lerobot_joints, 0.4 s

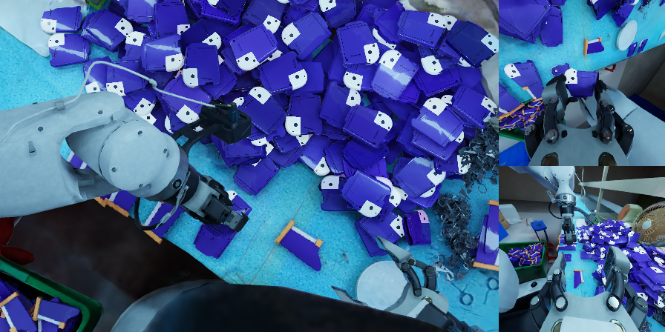R joints -34 -8 -24 -125 -57 11 -41, 237 -103 221, 48 88 -1, 87 -48 12, 74. L joints 33 -39 -11 -112 -10 23 -53, 274 74 118, -12 -51 -85, -35 -78 52, 48. Camera 189 21 1050, 17 4 -99, 21 -98 0
{"right_j1.pos": -34.1, "right_j2.pos": -8.3, "right_j3.pos": -24.3, "right_j4.pos": -125.0, "right_j5.pos": -56.9, "right_j6.pos": 10.9, "right_j7.pos": -40.7, "right_grip.pos": 62, "left_j1.pos": 32.8, "left_j2.pos": -39.5, "left_j3.pos": -11.0, "left_j4.pos": -112.1, "left_j5.pos": -10.4, "left_j6.pos": 22.6, "left_j7.pos": -52.8, "left_grip.pos": 40}

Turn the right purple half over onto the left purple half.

{"right_j1.pos": -34.1, "right_j2.pos": -8.2, "right_j3.pos": -24.3, "right_j4.pos": -125.0, "right_j5.pos": -56.9, "right_j6.pos": 10.9, "right_j7.pos": -40.7, "right_grip.pos": 63, "left_j1.pos": 30.1, "left_j2.pos": -48.8, "left_j3.pos": -1.0, "left_j4.pos": -117.4, "left_j5.pos": 8.8, "left_j6.pos": 51.2, "left_j7.pos": -56.7, "left_grip.pos": 30}
